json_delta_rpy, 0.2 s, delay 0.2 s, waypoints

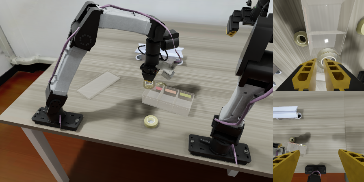R 272 -352 318, 47 1 -88, 1 -100 -1, 94. L 243 -27 92, 0 1 -100, -98 20 0, 15. Camera -412 -124 608, 73 18 -66, 23 -97 -1

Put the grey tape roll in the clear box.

{"left": {"position": {"x": -4.2, "y": -12.6, "z": 2.1}, "rotation": {"roll": -0.2, "pitch": 0.0, "yaw": 0.5}, "grip": 0.00}}
